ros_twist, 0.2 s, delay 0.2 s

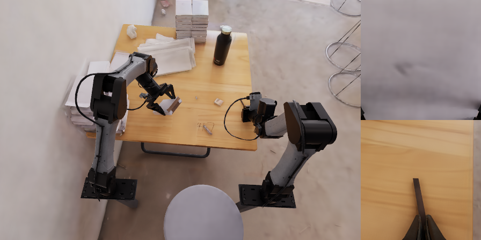R 409 -272 13, 80 17 -58, 21 -98 -1, 6. L 351 98 89, -37 -62 -69, 87 -50 -2, 86. Camera -143 26 867, 48 2 -88, 4 -100 0

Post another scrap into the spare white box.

right_twist: {linear: {x: -0.042, y: 0.052, z: 0.109}, angular: {x: 0.02, y: -0.09, z: -0.02}}
right_gripper: {position: 0.000}
left_twist: {linear: {x: 0.000, y: 0.000, z: 0.000}, angular: {x: 0.00, y: 0.00, z: 0.00}}
left_gripper: {position: 0.084}
